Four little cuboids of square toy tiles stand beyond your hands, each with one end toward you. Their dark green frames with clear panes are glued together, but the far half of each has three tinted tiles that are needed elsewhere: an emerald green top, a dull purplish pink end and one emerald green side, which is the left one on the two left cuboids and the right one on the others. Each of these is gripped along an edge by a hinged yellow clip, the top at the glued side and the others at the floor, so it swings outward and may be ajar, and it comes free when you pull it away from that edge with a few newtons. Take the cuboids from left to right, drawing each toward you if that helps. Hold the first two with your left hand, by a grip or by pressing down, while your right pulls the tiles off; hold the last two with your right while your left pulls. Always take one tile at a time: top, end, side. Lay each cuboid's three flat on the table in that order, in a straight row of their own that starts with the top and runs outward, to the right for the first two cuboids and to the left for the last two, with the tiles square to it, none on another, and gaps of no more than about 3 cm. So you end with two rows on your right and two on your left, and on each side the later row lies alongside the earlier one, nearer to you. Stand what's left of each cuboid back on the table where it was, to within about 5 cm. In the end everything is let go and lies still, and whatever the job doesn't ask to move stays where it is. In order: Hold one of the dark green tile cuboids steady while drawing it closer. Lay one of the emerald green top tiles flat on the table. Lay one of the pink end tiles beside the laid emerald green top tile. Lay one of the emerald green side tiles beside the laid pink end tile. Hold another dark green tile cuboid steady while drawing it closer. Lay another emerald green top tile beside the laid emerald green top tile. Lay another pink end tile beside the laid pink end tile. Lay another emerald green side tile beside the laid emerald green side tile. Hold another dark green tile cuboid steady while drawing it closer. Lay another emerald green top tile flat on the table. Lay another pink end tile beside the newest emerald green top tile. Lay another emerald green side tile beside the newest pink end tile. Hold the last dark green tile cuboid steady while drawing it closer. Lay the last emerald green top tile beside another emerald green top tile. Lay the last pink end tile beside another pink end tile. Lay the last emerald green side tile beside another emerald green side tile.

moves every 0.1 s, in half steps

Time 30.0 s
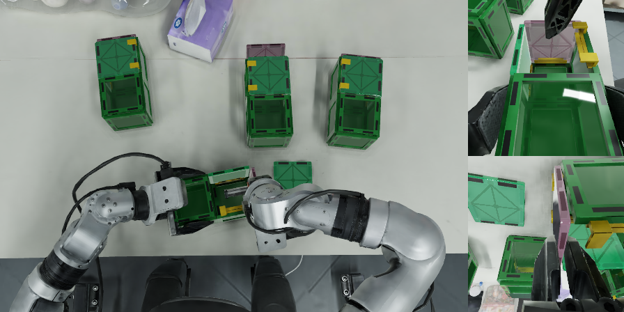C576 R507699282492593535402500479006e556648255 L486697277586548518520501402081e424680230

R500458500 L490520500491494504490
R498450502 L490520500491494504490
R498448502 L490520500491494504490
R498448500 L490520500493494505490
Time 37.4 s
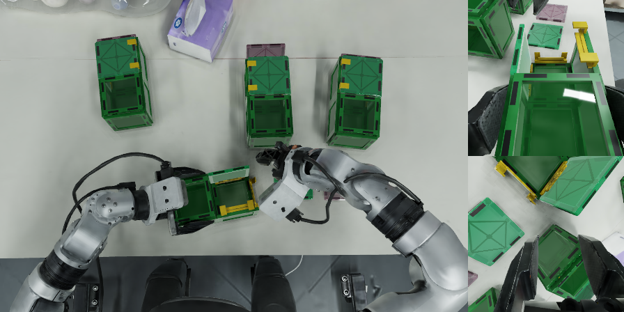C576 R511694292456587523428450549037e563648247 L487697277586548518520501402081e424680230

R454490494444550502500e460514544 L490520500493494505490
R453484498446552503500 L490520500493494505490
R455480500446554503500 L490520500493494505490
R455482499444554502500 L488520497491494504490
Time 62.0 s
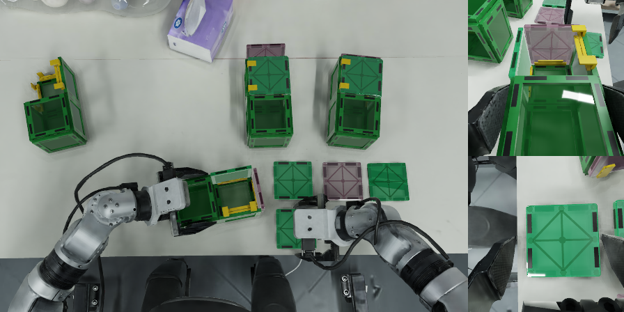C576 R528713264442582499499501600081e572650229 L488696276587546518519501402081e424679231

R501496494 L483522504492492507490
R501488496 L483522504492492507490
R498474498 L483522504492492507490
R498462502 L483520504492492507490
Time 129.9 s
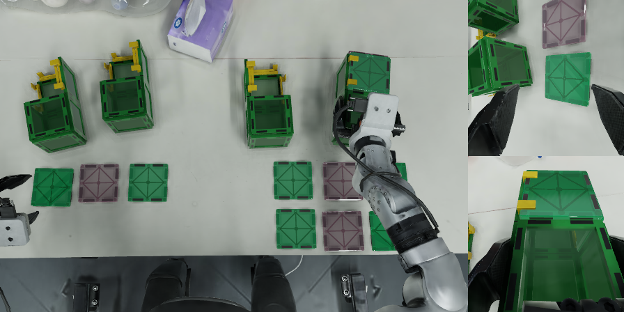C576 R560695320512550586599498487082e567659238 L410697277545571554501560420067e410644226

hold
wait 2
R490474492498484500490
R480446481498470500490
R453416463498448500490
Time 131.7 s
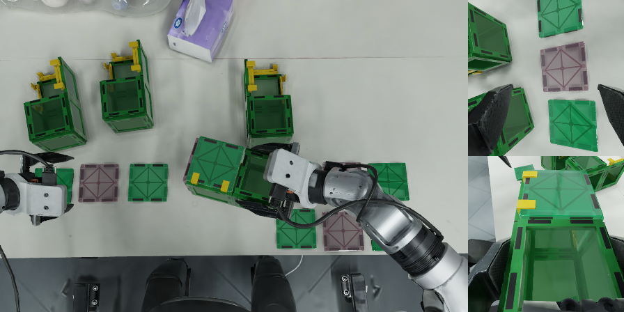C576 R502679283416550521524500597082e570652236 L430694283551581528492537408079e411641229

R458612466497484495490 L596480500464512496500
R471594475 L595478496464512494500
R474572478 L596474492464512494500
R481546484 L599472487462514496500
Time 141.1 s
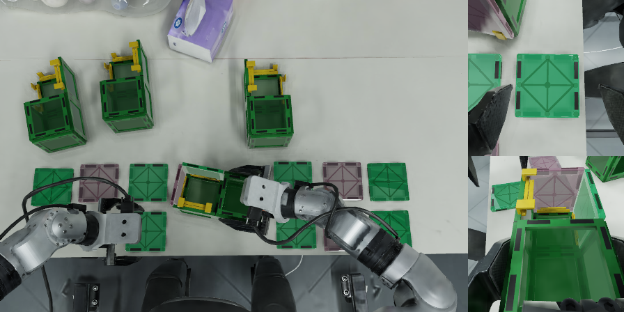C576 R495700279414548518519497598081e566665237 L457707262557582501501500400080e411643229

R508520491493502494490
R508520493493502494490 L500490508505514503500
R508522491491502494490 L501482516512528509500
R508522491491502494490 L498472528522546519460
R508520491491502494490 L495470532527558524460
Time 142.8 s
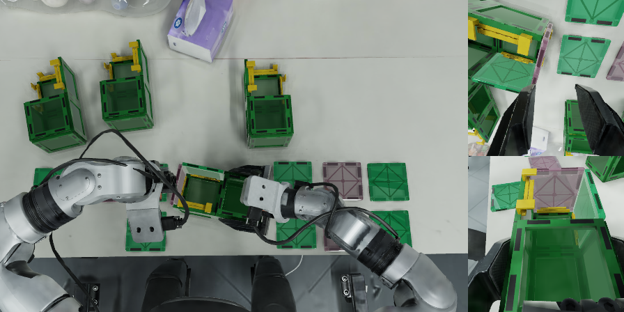C576 R495700279414548518519497598081e566665237 L469689281509598516400510499036e424649254

R508520491493502494490 L533510509522548521500
R508520491493502494490 L524504511519538516500
R508520491493502494490 L512500509512522509500e514484513
R508522491491502494490 L507500508507510504500e507482506
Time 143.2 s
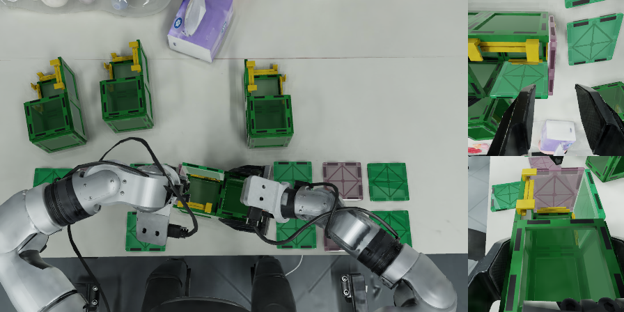C576 R495700279414548518519497598081e566665237 L472690282505597523402501520036e427648258

R508522491491502494490 L503500505
R508522491491502494490 L506502501
R508520491493502494490 L503498503
R508520493493502494490 L505496503
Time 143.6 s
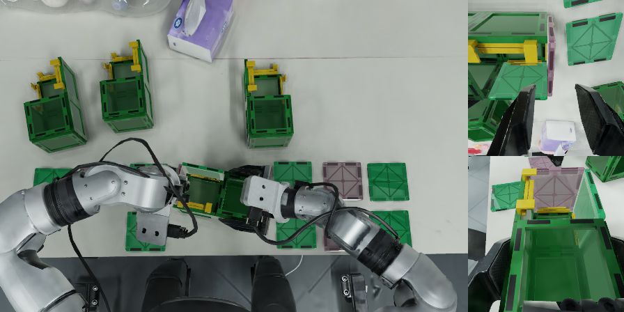C576 R495700279414548518519497598081e566665237 L472690282505597523402500520036e427647258

R508520491491502494490 L503496503
R508522491491502494490 L503498503
R508522491491502494490
R508520491493502494490
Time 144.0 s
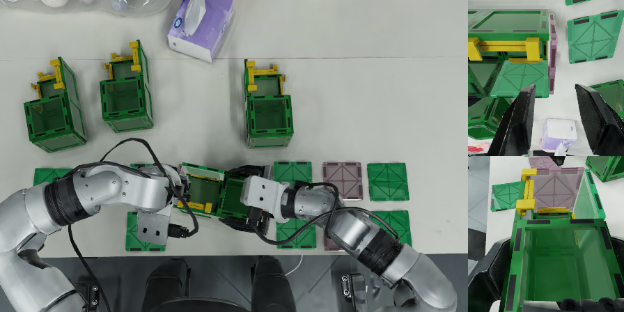C576 R495700279414548518519497598081e566665237 L473690282505597524402500521036e428647258

R508520493493502494490
R508520491493502494490
R508522491491502494490 L502522500498500500500
R508522491491502494490 L502544502
R508522491491502494490 L500550502496500501500
R508520493493502494490 L499544504e505506503
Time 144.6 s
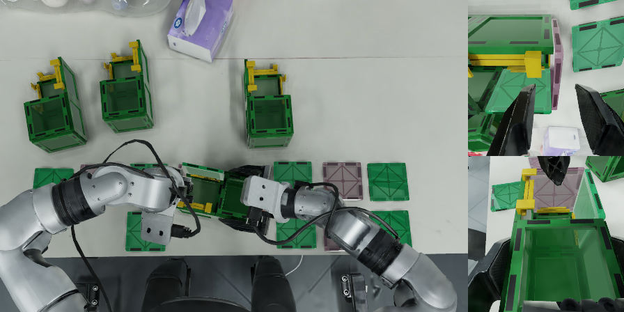C576 R495700279414548518519497598081e566665237 L474696282506597522402501521036e428650258

R508520493493502494490 L500526502e503498503
R508520493493502494490 L496514501
R508520491493502494490 L496506499498498502464
R508522491491502494490 L498502500500498500464
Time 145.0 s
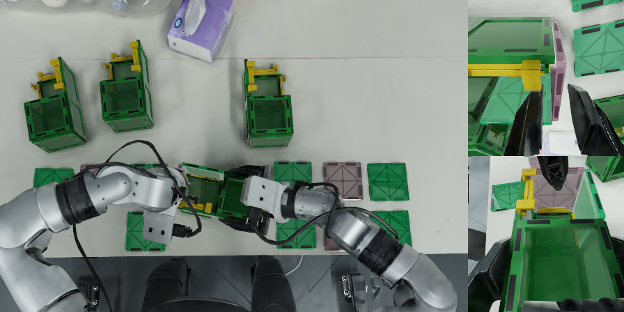C576 R495700279414548518519497598081e566665237 L474699282505597522402501521014e429650259

R508522491491502494490 L498500500500498500478
R508522491491502494490 L498500500500500500495
R508520493493502494490 L498500500500500500495
R508520493493502494490 L498500500500500500495
R508520493493502494490 L498486500
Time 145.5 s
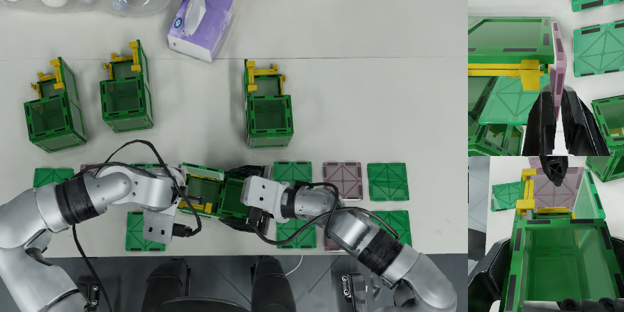C576 R495700279414548518519497598081e566665237 L473699282506597522402501521006e429649259

R508522493493502494490 L498472500
R508522491491502494490 L500458500
R510522494491502494490 L502452500
R510522494491502494490 L502452498
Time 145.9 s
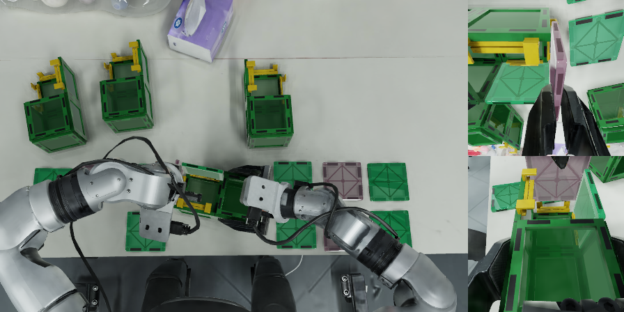C576 R495700279414548518519497598081e566665237 L473692283505597523402500521006e428646259

R508522493491502494490 L501452496e502454498
R508522491493502494490 L501468496e502462498
R510520492493502494490 L500492492
R510520492493502494490 L502508490494500501495
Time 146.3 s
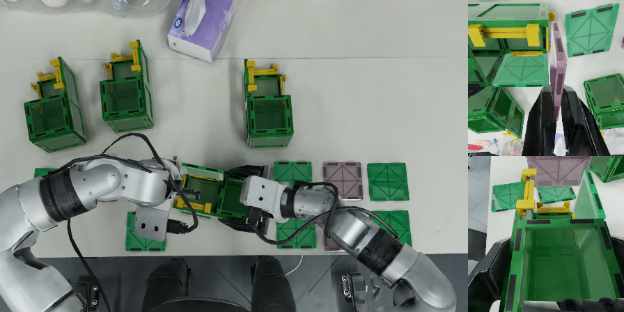C576 R495700279414548517518497598081e565665237 L473687283505597523402500521006e428641258

R510522492493502494490 L503502497
R510522494493502494490
R510522494493502494490
R510522494491502494490
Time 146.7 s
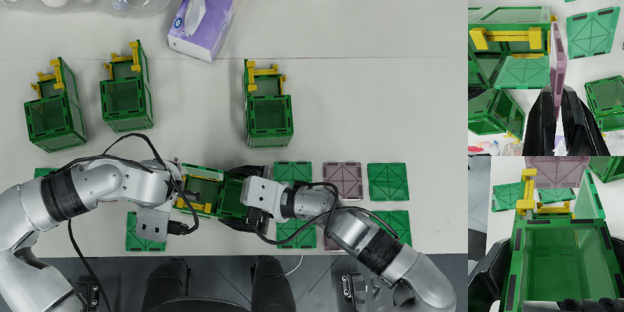C576 R495700279414548517518497598081e566665237 L473687283505597522402500521006e428641258

R510522492491502494490
R510520492493502494490
R510520494493504494490
R510522494493504494490
R510522492491502494490 L482504496498496489495
R510522492491502494490 L465508492498494481495
R510522492491502494490 L448512485499494469495
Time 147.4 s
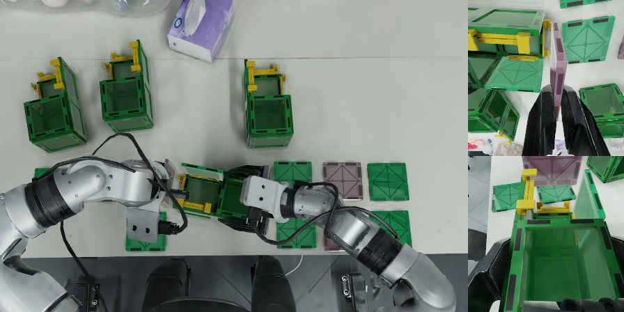C576 R495700279414548517518497598081e565665237 L470688282509597520402505517006e425641255

R510522494493502494490 L445512480500496463495
R510522494493502494490 L446512476500496463495
R510522492493502494490 L452508475499498467495
R510520492493502494490 L458506475500498469495
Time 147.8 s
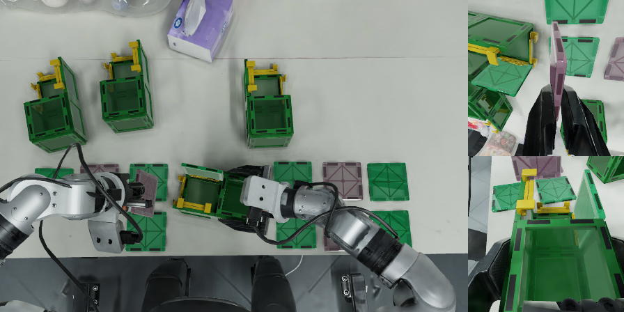C576 R495700279414547517518497598081e565665237 L458690277531593520405529510006e415639239

R510522494491504492490 L458506477500496471495
R510522494491504492490 L460506477500496473495
R510522492491504494490 L460506475497496475495
R510522492491502494490 L461510473497496475495
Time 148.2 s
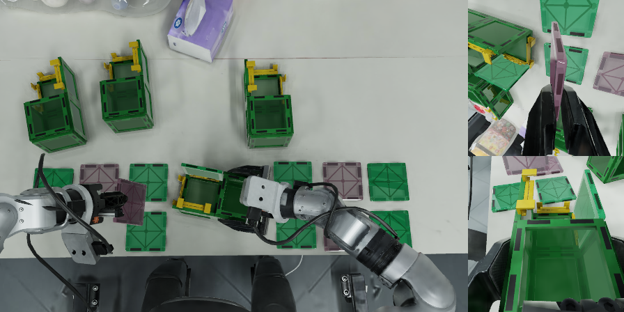C576 R495700279414547517518497598081e565665237 L451691274546586522411545507006e413635230

R510522492491502494490 L461516471495494476495
R510522494491502494490 L460522469495492476495
R510522494491502494490 L459526471495492474495
R510522494491502494490 L450534465497492477495
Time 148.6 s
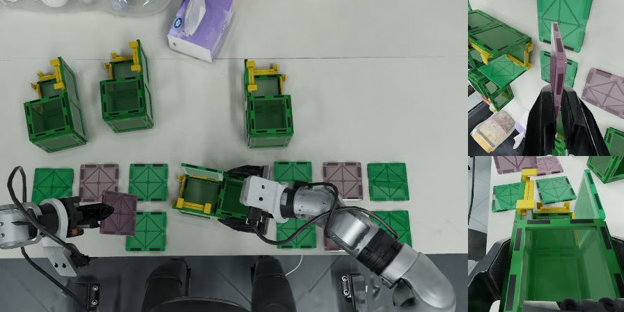C576 R495700279414547517518497598081e565665237 L445694269558578522420560502006e413633226

R510520492493502494490 L443542459496494481495
R510520492493504494490 L440544456498496491495
R510520494493504494490 L441544459
R510522494491502494490 L458532466
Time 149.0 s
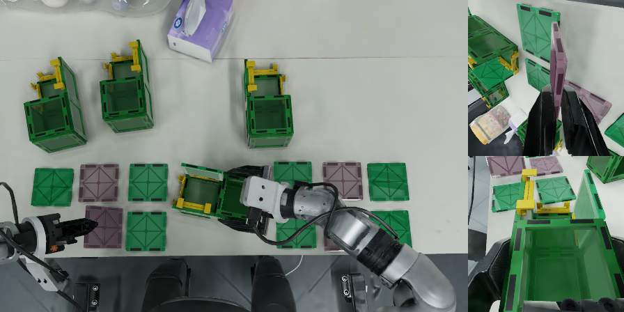C576 R495700279414547517518497598081e566665237 L437699264564573524424565500006e413633225

R510522492491502494490 L467524472
R510522494491502494490 L482520480
R510520494493504494490 L487520485
R510522494491504492490 L491516486
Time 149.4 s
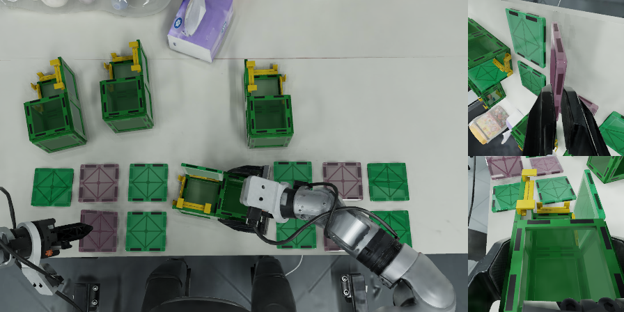C576 R495700279414547517518497598081e565665237 L434702263563573524424565501006e412634225

R510522494491502494490 L491512486494498501495
R510522492491502494490 L489510485494498501540
R510522494491502494490 L487512485493498503540
R510520492491502494490 L485514484493498503540
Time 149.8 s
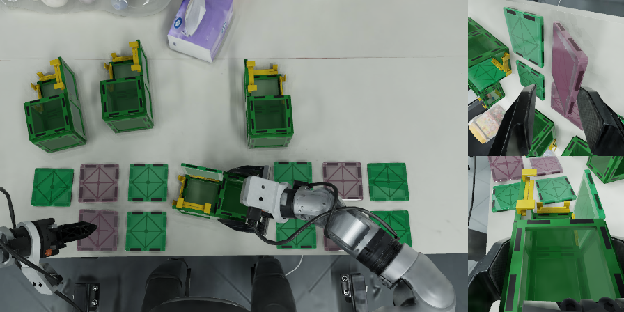C576 R495700279414547517518497598081e565665237 L434703263564573525424565500042e412634226

R510520494493502494490 L485514484493500503533
R510522494493504494490 L485514484495500503519
R511522494493504492490 L483514484495498503507
R510522494491504494490 L483514484
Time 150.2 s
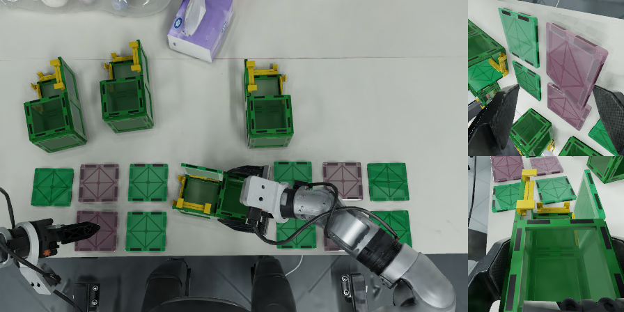C576 R495700279414547517518497598081e565665237 L433704263563573524424565501067e412635226

R510522492491502494490 L483514484494498501500
R510522492491502494490 L480498481494500501500
R511522494491502494490 L474482478493500503500
R511522494491504494490 L474466478493498503500
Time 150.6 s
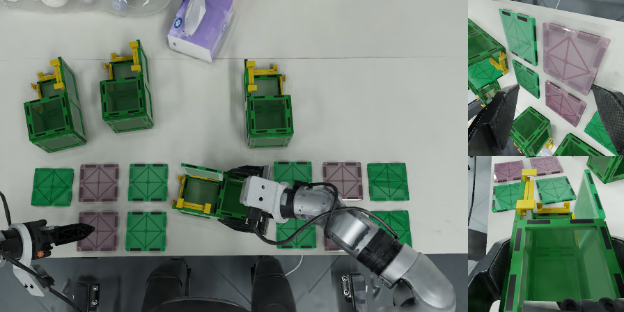C576 R495700279414547517518497598081e565665237 L430702262564573524425566500067e412634226

R510522494491502494490 L478456481
R510520492493502494490 L485472483
R510522494491504492490 L493490484
R510520494493504492490 L497502487
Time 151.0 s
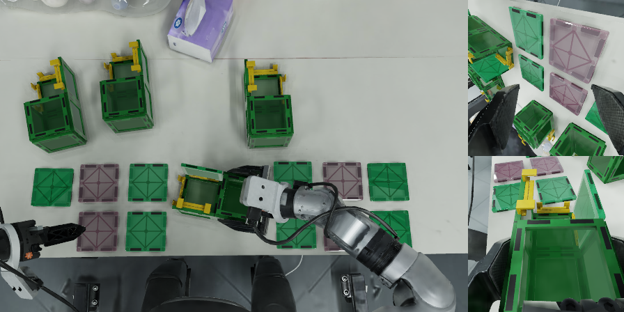C576 R495700279414547517518497598081e565665237 L429697261564573524425566500067e413631224

R510522492491502494490 L494504489
R511522494491502494490 L492504488
R511520494491502494490 L492504488
R510520492493502494490 L494504489
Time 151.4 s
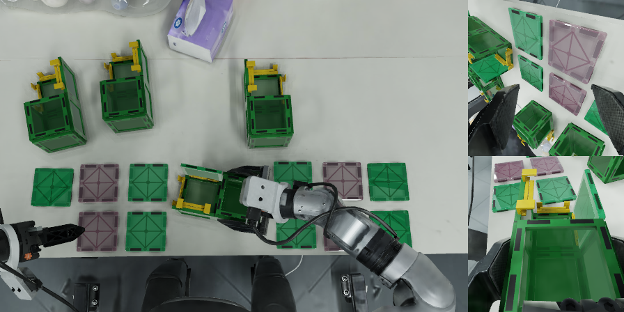C576 R495700279414547517518497598081e565665237 L428697261563574524424565499067e413631223

R510520494493504494490 L496504491
R511522494493504494490 L497502495
R511522494491504494490
R511522494491502492490
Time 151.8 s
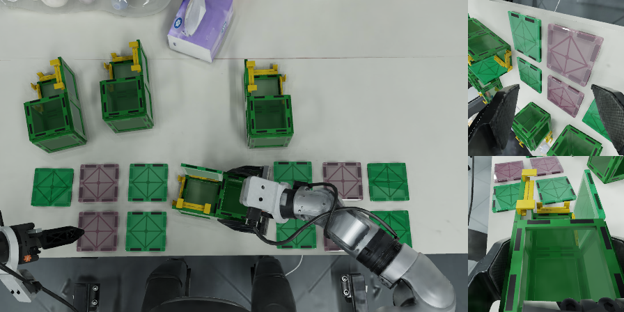C576 R495700279414547517518497598081e565665237 L428698260563574523424565498067e413631223

R511522494491502492490
R511522494491504494490
R511522494491504494490 L519500514
R511520494493504494490 L541502527
R511520494493504494490 L572498546502500498469
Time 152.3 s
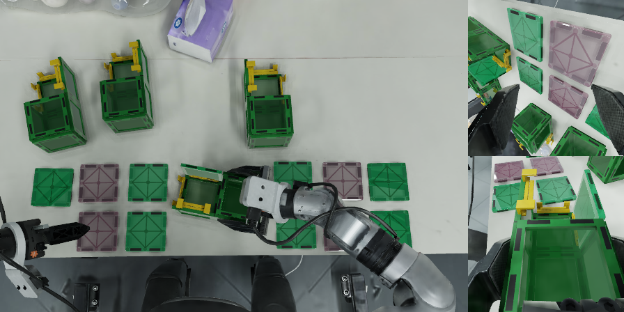C576 R495700279414547517518497598081e565665237 L431698262562575523423564498061e413632224

R511522494491502494490 L590494558502502498469
R511522494491502492490 L598488566501500496481
R511522494491504492490 L598486568
R510520494493504494490 L597480570
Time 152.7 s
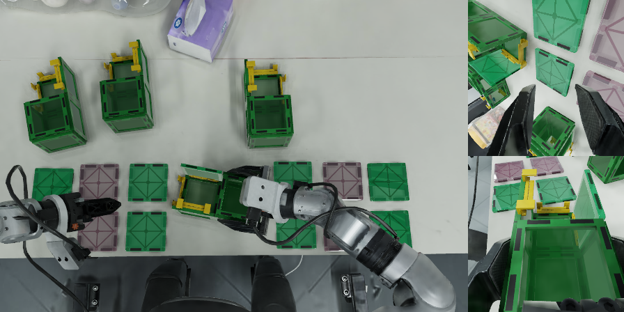C576 R495700279414547517518497598081e565665237 L447698274562575522423563499036e413637231

R511520494493504494490 L598476574
R511520494491502494490 L582476565492492498500
R511522494491502492490 L566478553484482499500
R511522494491504492490 L549480539472472498500
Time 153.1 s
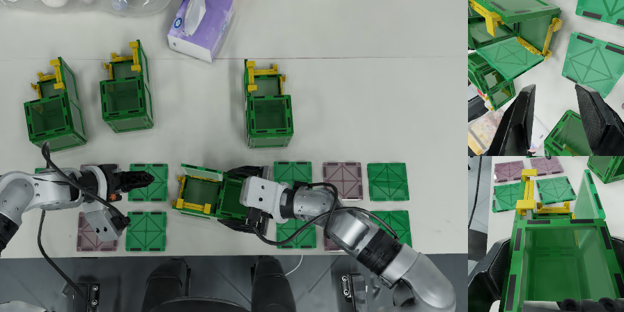C576 R495700279414547517518497598081e565665237 L460696284559578521422562490036e415643241

R511520494491504494490 L541482529465466499500
R511522494491504494490 L540482523458460497500
R511522494491502494490 L545482520454456496500
R511522494493502492490 L551482519449452497500
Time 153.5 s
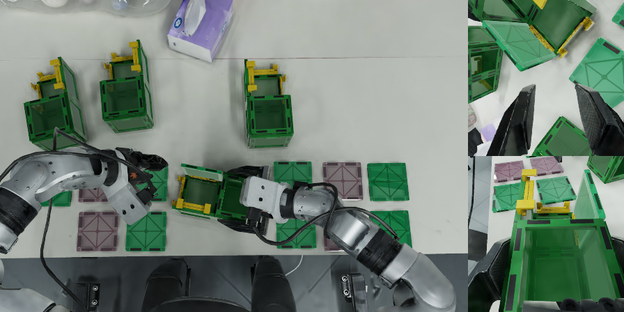C576 R495700279414547517518498598081e565665237 L465695288554582516427556461036e417644246

R511520494493502492490 L554482516447450497500
R510520494493502494490 L553482509447452497500
R511522494493504492490 L552480505447452497500
R511522494493504492490 L553478501447454499500
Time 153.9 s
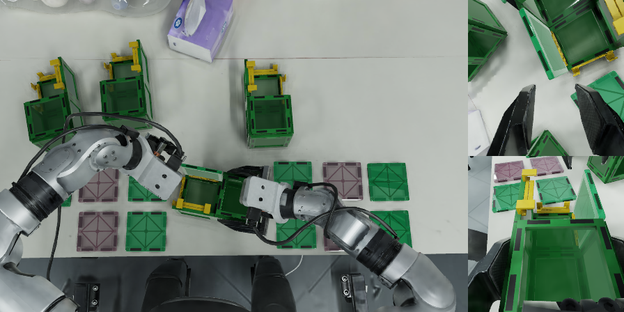C576 R495700279414547517518498598081e565665237 L474693291550586504447534423036e423645254

R511520494493504492490 L553478499447454499500e539506537
R511522494491502494490 L550478496451454500500e538506535
R511522494491502494490 L549474498455454499500
R511520496491502494490 L542472497464464498500
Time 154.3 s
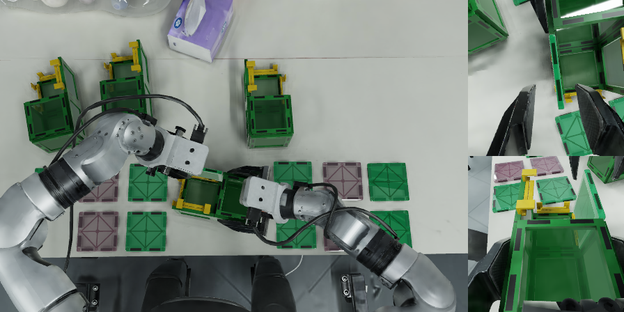C576 R495700279414547517518498598081e565665237 L482692290549587492471507405036e429646259

R510520494493502494490 L537474498470472498500
R510520494493502494490 L525478499484484497500
R510520494493504492490 L518480500495494497500
R511520494493504492490 L514480501
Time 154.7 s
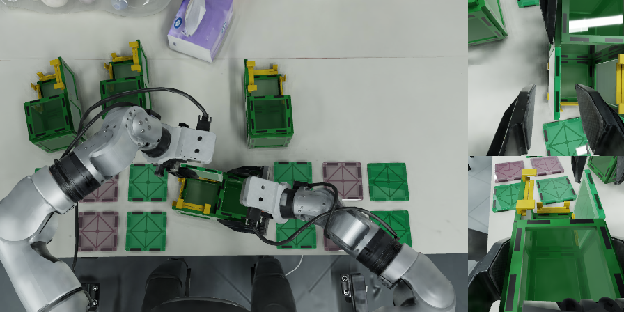C576 R495700279414547517518498598081e565665237 L483692290550586487482496402036e432646261

R511522494493504492490 L514480501503504495500
R511522494491502494490 L516480501503504495500
R511520494491502494490 L516480501505504495500
R511522496493504494490 L512484501503504497500
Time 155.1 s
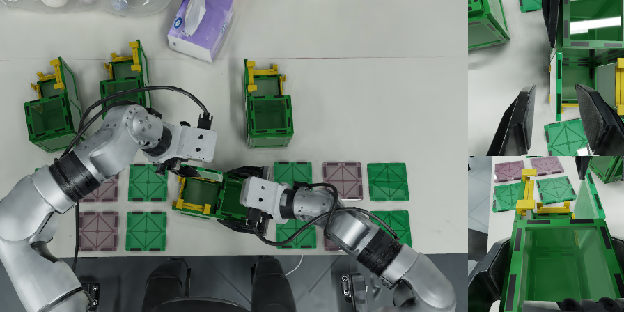C576 R495700278414547517518498598081e566665237 L484690290551585488482497402036e432646261

R510520494493502494490 L508490500
R511520496493502494490 L504496501
R511520496493502492490
R510520494493502492490
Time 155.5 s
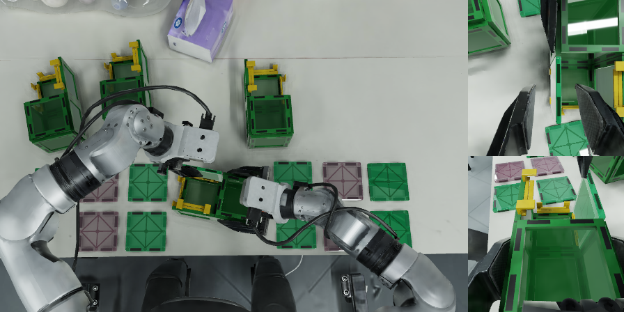C576 R495700278414547517518498598081e565665237 L485689290551585488480498402036e432646261

R510520494493504492490
R511522496493504492490
R511520496493504494490 L498522498
R511520496493502494490 L497544493502498500500
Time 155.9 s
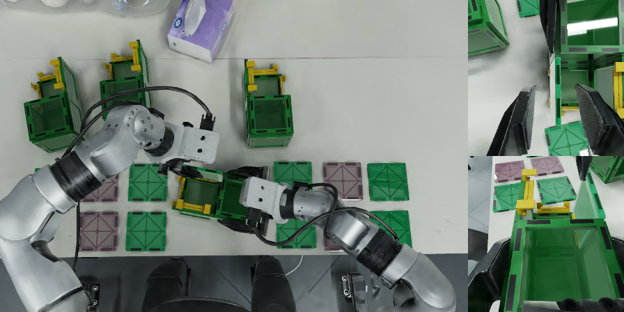C576 R495700278414547517518498598081e565665237 L485691290552585487480497402036e432646261

R511522496491504492490 L497552493
R511520496493504492490 L497546493504500501500
R511520496493504494490 L497528497
R511522496493504494490 L497516497
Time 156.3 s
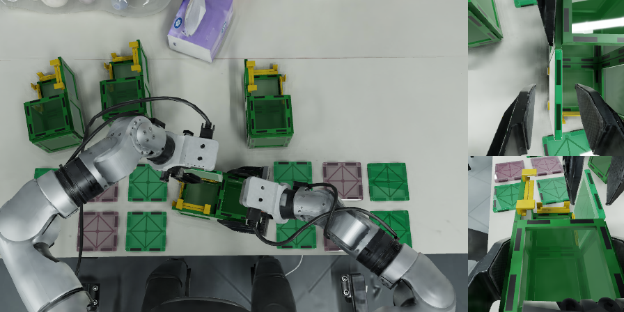C576 R495700278414547517518498598081e565665237 L485697289552584489481498402036e431650261

R511520496493504494490 L498508500502500500464
R511520496493502492490 L496506499502500502464
R511520494493502492490 L497506497500500502479
R511522496491504492490 L497506497500500502495
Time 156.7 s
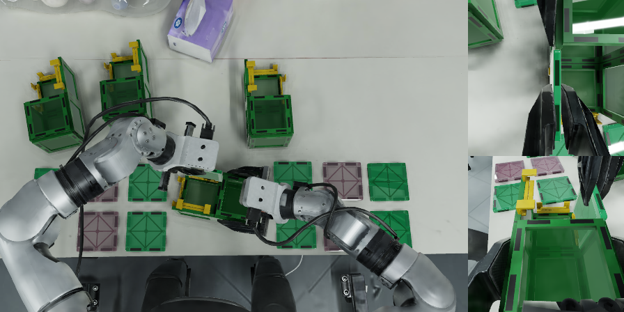C576 R495700278414547517518498598081e565665237 L485697289552584489481499402006e431649261

R511522496493504494490 L496506499500500502495
R511522496493504494490 L496506499500500502495
R511520496493504492490 L496490499
R511520494493502492490 L496476499
R511522496491502492490 L498462500
R511522496491504492490 L500450500
R513520497493504492490 L504442499
